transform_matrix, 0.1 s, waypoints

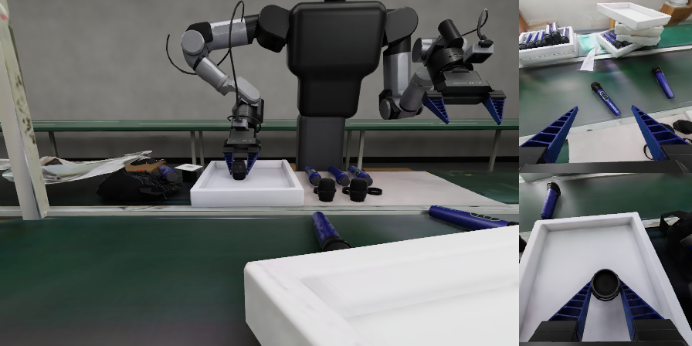R 245 -319 48, 73 -3 -68, -5 -100 -1, 50. L 438 228 219, 79 -10 -60, -12 -99 1, 103. Camera 1073 -229 262, -97 -3 -26, -3 100 0
right matrix: 0.678 -0.050 0.733 0.245 -0.041 -0.999 -0.030 -0.319 0.734 -0.010 -0.679 0.048; gripper: 0.050
left matrix: 0.596 -0.117 0.794 0.438 -0.062 -0.993 -0.100 0.228 0.801 0.010 -0.599 0.219; gripper: 0.103

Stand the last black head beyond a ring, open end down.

right matrix: 0.672 -0.048 0.739 0.244 -0.039 -0.999 -0.029 -0.320 0.739 -0.009 -0.674 0.049; gripper: 0.007
